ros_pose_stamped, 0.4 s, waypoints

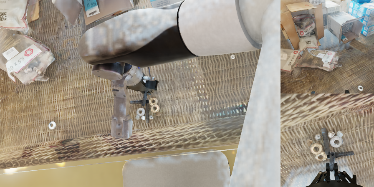R 337 -43 11, 0 1 -100, 24 97 0, 9. L 261 436 222, 75 -32 -58, -40 -92 0, 69. Camera 113 -215 711, 29 25 -92, -7 -96 -28
right_pose: {position: {x: 0.3366, y: -0.0432, z: 0.0108}, orientation: {x: -0.123, y: -0.992, z: -0.002, w: 0.001}}
right_gripper: {position: 0.0087}
left_pose: {position: {x: 0.2607, y: 0.4364, z: 0.2224}, orientation: {x: 0.871, y: -0.180, z: 0.447, w: 0.092}}
left_gripper: {position: 0.0694}

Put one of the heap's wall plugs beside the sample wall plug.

right_pose: {position: {x: 0.3359, y: -0.0436, z: 0.0449}, orientation: {x: -0.123, y: -0.992, z: -0.002, w: 0.002}}
right_gripper: {position: 0.0035}
